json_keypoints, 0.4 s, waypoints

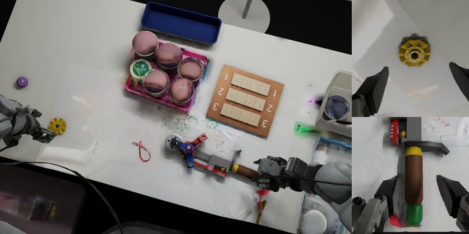R 324 -142 59, 6 49 -87, 99 -12 0, 47. L 299 475 62, 22 -14 -96, 57 82 1, 73. Camera 142 42 1317, 22 6 -97, 26 -97 0
{"right": {"points": [316.6, -201.7, 163.0, 290.6, -138.4, 58.8, 357.5, -146.3, 59.1]}, "left": {"points": [272.5, 492.1, 178.2, 325.7, 513.4, 62.8, 272.4, 436.6, 62.0]}}

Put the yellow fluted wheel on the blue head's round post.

{"right": {"points": [315.0, -187.6, 148.5, 288.3, -124.5, 44.2, 356.1, -132.5, 44.4]}, "left": {"points": [274.6, 488.1, 161.1, 327.6, 509.1, 45.8, 274.6, 433.0, 44.9]}}
